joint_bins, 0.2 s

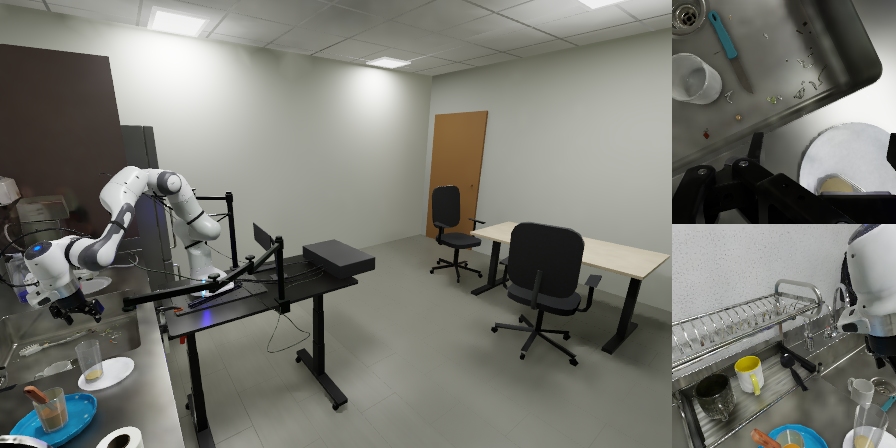R joints 37 23 -1 -108 -9 113 -24, 458 296 342, -16 -30 -94, -90 44 1, 88. Camera 267 1637 984, -54 -80 -26, -83 56 0

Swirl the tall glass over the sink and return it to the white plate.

137 148 132 164 132 104 140 255
